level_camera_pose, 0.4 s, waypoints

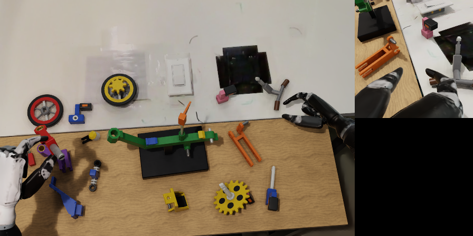R 275 1048 420, -89 45 10, 19 16 97, 33, tips 15 86 170, 14 134 189, 6 91 124, -8 97 116, -31 110 118. L -246 814 248, 68 24 69, -28 -79 55, 31, tips -12 94 163, -12 148 170, -3 110 116, 11 112 111, 35 114 109. Camera 1118, 0 94 35, 100 0 0
R569762355411545510519516597033t500500500i500500500m500500500r500500500l500500500 L438704312568524569472421555031t500500500i500500500m500500500r500500500l500500500

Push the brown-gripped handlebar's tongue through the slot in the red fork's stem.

R569770372436572526539501592039t500501500 L438704312568524569472421555000
